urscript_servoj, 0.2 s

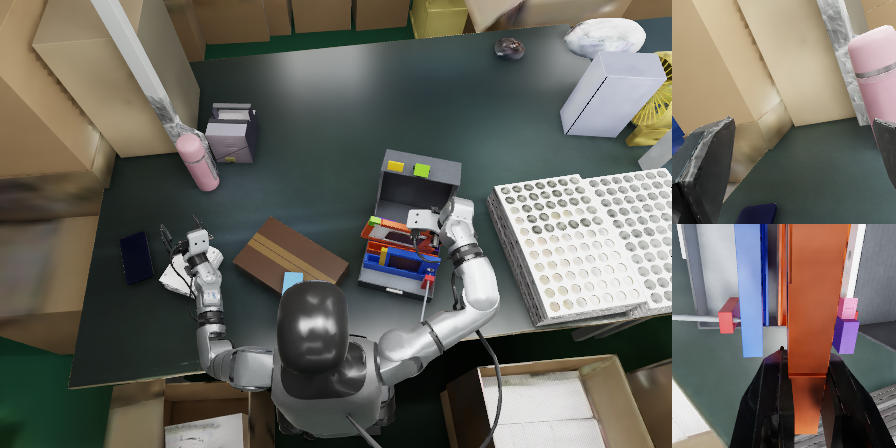R joints -82 -82 64 13 14 28 83, 311 -279 195, 13 8 -99, 96 -26 11, 14. L joints -23 42 6 17 -9 -1 23, 392 377 197, 86 46 21, 50 -76 -40, 78. Camera -131 -30 1120, 47 0 -88, -5 -100 -2
servoj([-1.4303, -1.4321, 1.1131, 0.2277, 0.2472, 0.4930, 1.4523]) # right
rq_move(210) # right
servoj([-0.4045, 0.7283, 0.1041, 0.3052, -0.1576, -0.0234, 0.4088]) # left
rq_move(6) # left

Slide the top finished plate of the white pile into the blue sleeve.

servoj([-1.4277, -1.3799, 1.1444, 0.3097, 0.2098, 0.4815, 1.4701]) # right
rq_move(255) # right
servoj([-0.4199, 0.7216, 0.1118, 0.3126, -0.1654, 0.0151, 0.4292]) # left
